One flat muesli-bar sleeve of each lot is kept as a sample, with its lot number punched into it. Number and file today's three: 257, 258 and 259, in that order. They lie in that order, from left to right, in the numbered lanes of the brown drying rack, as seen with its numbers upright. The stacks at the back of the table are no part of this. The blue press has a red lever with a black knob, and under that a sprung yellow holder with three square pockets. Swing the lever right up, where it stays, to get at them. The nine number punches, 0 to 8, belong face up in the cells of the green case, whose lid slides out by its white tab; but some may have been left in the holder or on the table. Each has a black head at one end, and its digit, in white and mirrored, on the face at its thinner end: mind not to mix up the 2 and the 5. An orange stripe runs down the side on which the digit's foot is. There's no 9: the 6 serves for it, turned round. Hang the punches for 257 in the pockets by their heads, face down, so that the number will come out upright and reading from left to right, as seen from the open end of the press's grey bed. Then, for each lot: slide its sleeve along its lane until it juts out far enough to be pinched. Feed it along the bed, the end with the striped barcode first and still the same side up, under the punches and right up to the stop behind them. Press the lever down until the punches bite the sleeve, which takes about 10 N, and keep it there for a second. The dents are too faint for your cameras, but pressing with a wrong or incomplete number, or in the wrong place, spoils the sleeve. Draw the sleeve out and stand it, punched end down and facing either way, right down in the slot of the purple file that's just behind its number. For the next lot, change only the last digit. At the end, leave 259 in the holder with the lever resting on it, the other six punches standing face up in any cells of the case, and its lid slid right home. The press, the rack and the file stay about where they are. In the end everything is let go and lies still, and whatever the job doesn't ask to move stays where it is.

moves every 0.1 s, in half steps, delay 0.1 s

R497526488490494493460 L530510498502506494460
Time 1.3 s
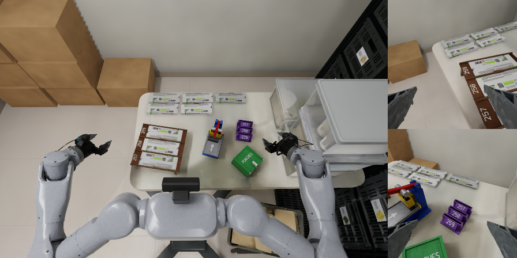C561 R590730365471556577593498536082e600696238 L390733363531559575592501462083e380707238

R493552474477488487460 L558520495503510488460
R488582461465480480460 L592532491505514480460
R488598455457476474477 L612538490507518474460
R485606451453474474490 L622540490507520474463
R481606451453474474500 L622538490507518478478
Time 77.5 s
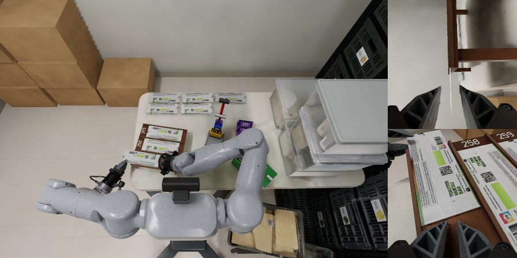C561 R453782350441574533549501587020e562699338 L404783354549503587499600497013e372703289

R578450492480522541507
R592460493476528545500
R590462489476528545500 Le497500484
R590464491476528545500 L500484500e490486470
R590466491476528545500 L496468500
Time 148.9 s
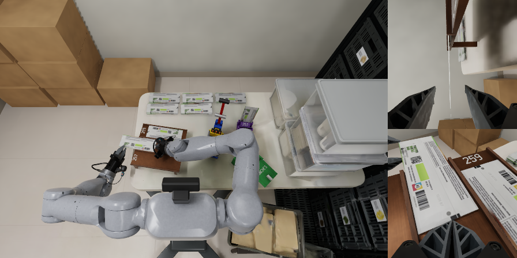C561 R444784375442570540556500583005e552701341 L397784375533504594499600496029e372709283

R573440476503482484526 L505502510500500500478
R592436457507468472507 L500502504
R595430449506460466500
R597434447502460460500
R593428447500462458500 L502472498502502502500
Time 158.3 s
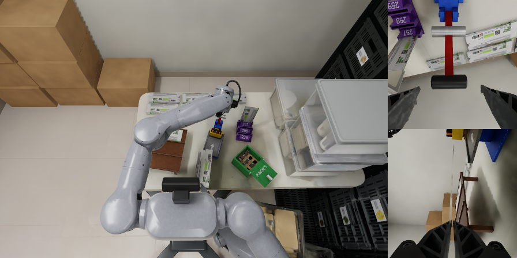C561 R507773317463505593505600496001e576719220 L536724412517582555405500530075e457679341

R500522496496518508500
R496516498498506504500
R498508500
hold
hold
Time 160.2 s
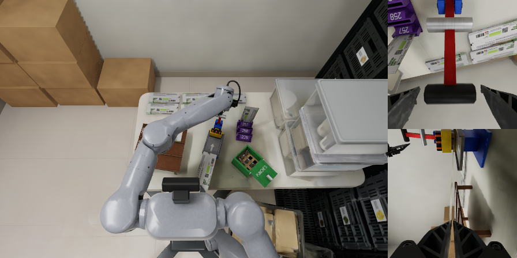C561 R507777317474506596498600493001e567722216 L539732419518582554405501531075e464683339

L500504500
L500504500
L502504500
L502504498
L502504498
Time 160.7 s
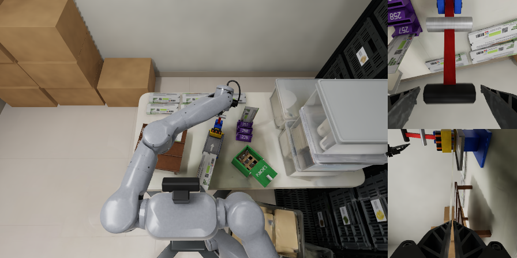C561 R507777317474506596498600493001e567722216 L539732419518582554405501530075e464683339

L500504498
L500504498
L500504498
L500504498
L500504500
hold
L500502500500500502460
L502502498500500502460
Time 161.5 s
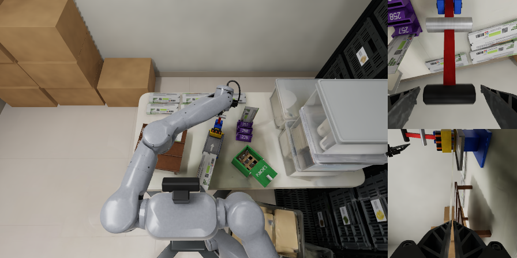C561 R507777317474506596498600493001e567722216 L539733419518582554405501530068e464683339

L502502498500500500460
L500502500500500500460
L500502500500500500460
L500502500500500500460
hold
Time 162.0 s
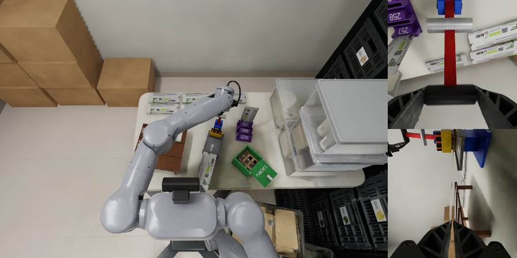C561 R507777317474506596498600493001e567722216 L539733419518582554405501530056e463683339

hold
L495496482498500500490
L490490464496500502490
L483488443494502502490
L478490429494502502490
L476500421494502502490
L476506421494502502490
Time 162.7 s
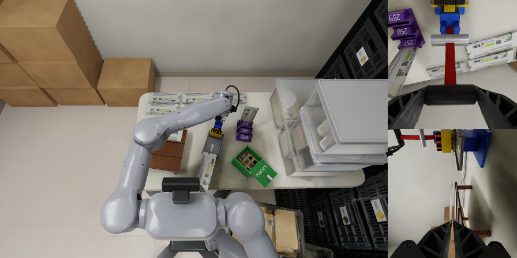C561 R507777317474506596498600493001e567722216 L535730407516585551405500530056e454682341

L476518423492502502490
L476524425492502502490
L478534429494502502490e462482502
L478542433494502502490e466474500
L481550439494502502490
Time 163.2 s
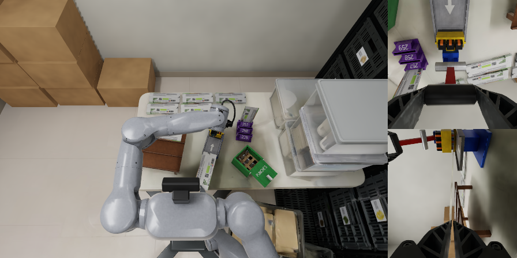C561 R507777317474506596498600493001e567722216 L529736388515588545405501530056e444682343

L481556443494502502490
L485556453494502502490
L488554463494502502490e494492500
L493542474e498480498
L495526486
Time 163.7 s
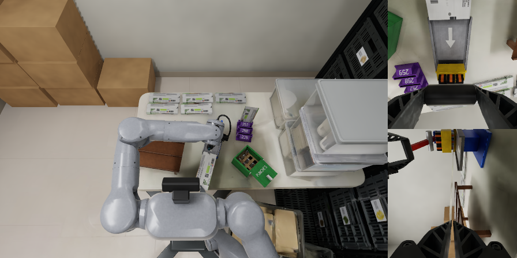C561 R507777317474506596498600493001e567722216 L525750376514590541405501530056e440682343

L498512494
L500504498
hold
hold
R502508506497502488509
R505516512493502476500
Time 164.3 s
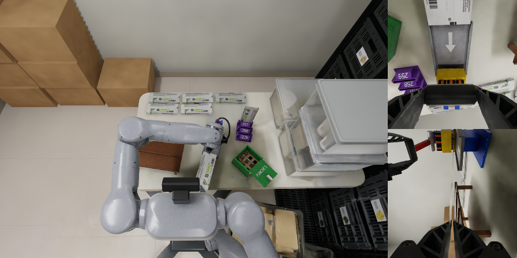C561 R507778317474507596500600493001e567722216 L525752375514590541405501531056e440681343

R505516512495502484500
R502516506500500494500
R496514504
R490506507500498498500
R492502506500496502500
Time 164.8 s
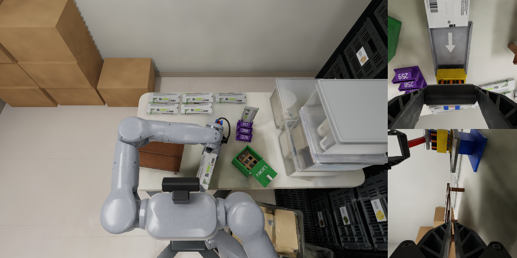C561 R506781318475512596509599490002e566724217 L525752375514590541405501531056e440681343

R498502504502494508500
R502504504505496514500
R506508506507500518500
R509506518505504512500
R512504531502508502500
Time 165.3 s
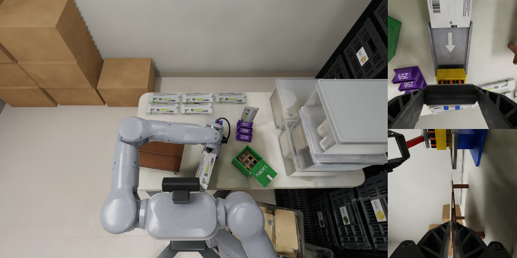C561 R506782320472505596498600494002e566727219 L525752375514590541405501531056e440681343

R519502553502508500500
R526504569502506498500
R528504577504510498500
R528502577504514498500e467538518
R528504577504516498500e461540518
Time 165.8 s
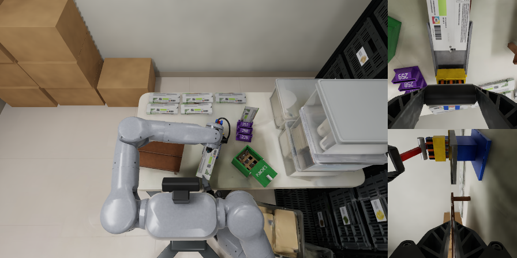C561 R511783334479504598498600495002e563733223 L525752375514590541405501531056e440681343

R530502577504516500500
R523502563504512500500
R519500549504508498500
R514502535
R514500529
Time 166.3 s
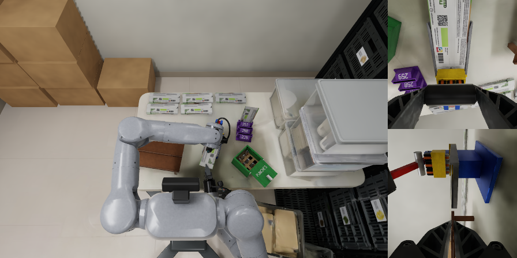C561 R516784348488502599499600498002e557741228 L525752375514590541405501531056e440681343

R509500516
R506500506
R504502502
R504502502
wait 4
L498514492
L493530486
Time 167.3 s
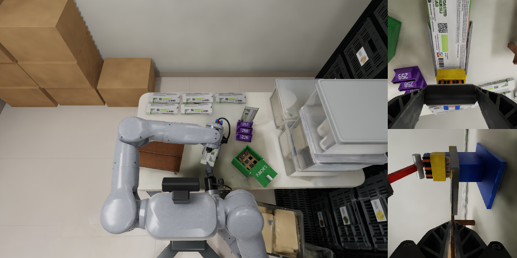C561 R517784351488502599499600498002e557743230 L525752374514590541405500531056e440681343

L493538484
L495536486e502500500
L495528490e504494500
L496522492
L496522494
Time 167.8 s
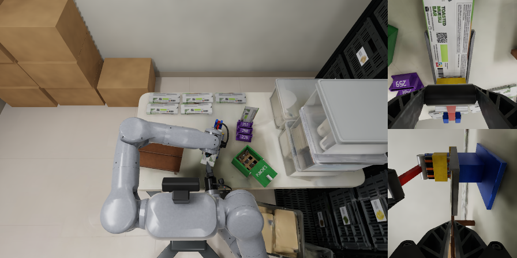C561 R517784351488502599499600498002e557743230 L524759372514590542405501531056e440682343

L496524494
L498518494
L498514496
L498514496
L498512496
L498512496
L498514496
L498514496
L498512496
L498512496
L498512496
L498512496
L498512496
L498512496
L498512496
L498512496
L498512496
L498512496
L498512496
R500500500500500500490 L500490502
L502466508496500502490
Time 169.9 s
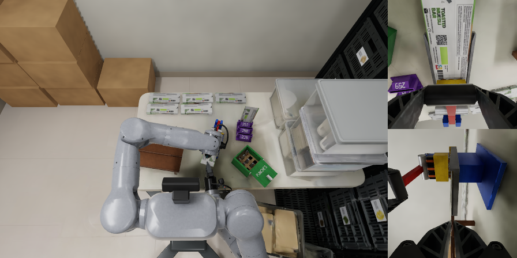C561 R517784351488502599499600498001e557743230 L524761372514590541405500531056e440682343

L505438520
L510424530
L512422541506500498490
L515424549508498496490
L519434557508498496490
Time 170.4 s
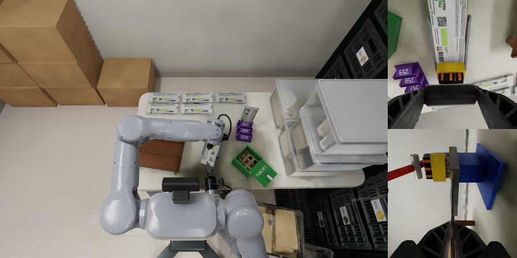C561 R517784351489502599499600498001e557743230 L526746378514590541405500532056e441676342

L519438563508498496490e522466491
L522450569508498498490e528472493
L522458571506498498490
R495498486 L524470573506498498490
R491496474 L524478575506498498490
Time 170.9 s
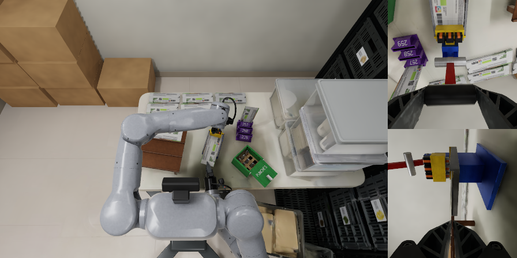C561 R517784351489502599499600498001e557742229 L531733394516587547405500531056e447671341

R479488439496498502500 L524490577506498498490
R469480412494496502500 L524496577506500498490
R484456425488490505500 L521504565
R504434456484486507500 L517510555502498498490
R511434477490486505500 L512510541e536528494
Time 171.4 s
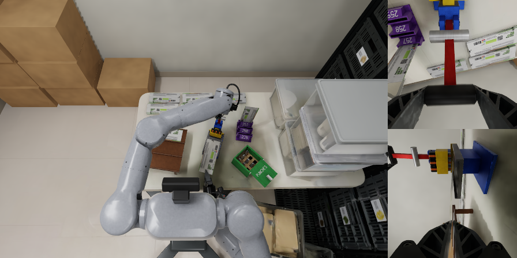C561 R515776337484509598497599490001e561731220 L537731414517584552405500532056e459675339

R507452484494490502500e533450482 L510510532502498498490
R501476490496494500500e511472487 L505506516
R498488494 L500502504
R496496498
R496496500
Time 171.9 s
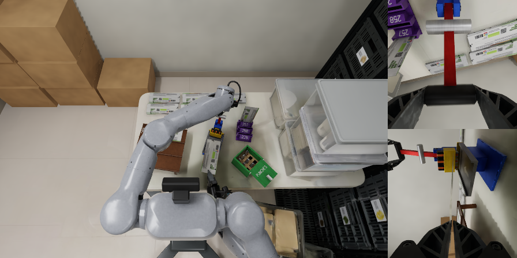C561 R517771335480513597497599486001e567723217 L539732418517583553405500532056e464678338

R496496500
R494496500
R494496500
R496496500
R496496498
R496496498
R496496498
R496496500
R496496500
R496498500
R496498500
R496496500
R496498498
R496498498
R498498500
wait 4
R514492493504488492500 L500500500500500500514
